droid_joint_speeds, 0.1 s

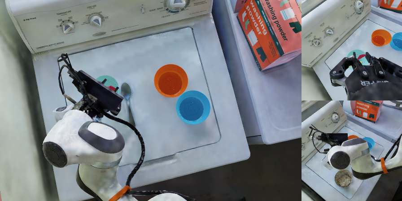R joints 14 22 17 -94 -53 122 -74, 696 245 164, 53 -38 -76, -71 -69 -15, 41. Camera 485 161 1155, 14 -3 -99, -22 -98 0

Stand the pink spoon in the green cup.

[0.00, -0.01, -0.01, -0.01, 0.01, 0.01, -0.01, 0.54]
